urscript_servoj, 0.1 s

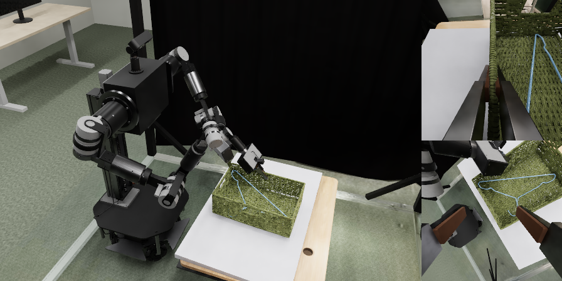R joints 159 -96 -88 -83 33 138 -20, 579 -189 324, 10 44 -89, 80 -57 -19, 73. L joints -129 -115 155 -61 14 79 -65, 745 -16 131, 70 -6 -71, -9 -100 -1, 5. Torso joints 474. Base. Camera 950 -1458 1326, -27 78 -56, 95 32 0
servoj([2.7745, -1.6796, -1.5286, -1.4435, 0.5743, 2.4131, -0.3515]) # right
rq_move(2) # right
servoj([-2.2549, -2.0022, 2.7113, -1.0656, 0.2494, 1.3743, -1.1356]) # left
rq_move(239) # left
set_torso([0.474])
set_base([0.000, 0.000, 0.0000])

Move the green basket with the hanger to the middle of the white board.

rq_move(1) # right
servoj([-2.2497, -2.0024, 2.7146, -1.0552, 0.2542, 1.3632, -1.1410]) # left
rq_move(255) # left
set_base([0.000, 0.000, -0.0004])
